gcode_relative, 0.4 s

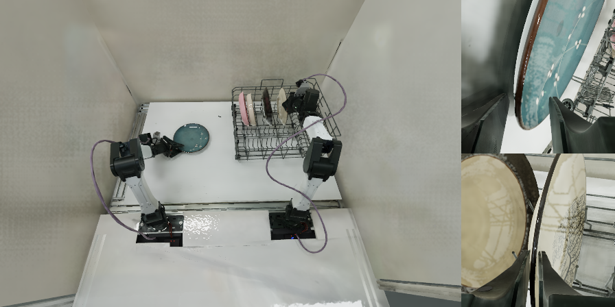R 563 -325 214, 90 29 -33, 24 -96 -17, 6. L 412 257 25, 58 -65 -50, 37 -34 87, 36. Camera -182 2 952, 51 -3 -86, -3 -100 2

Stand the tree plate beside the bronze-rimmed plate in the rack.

T1 G91 G1 X0.1 Y0.8 Z0.1 A0.0 B0.0 C0.4 S0.0
T2 G91 G1 X-0.1 Y-0.5 Z0.4 A0.2 B0.0 C0.2 S36.4
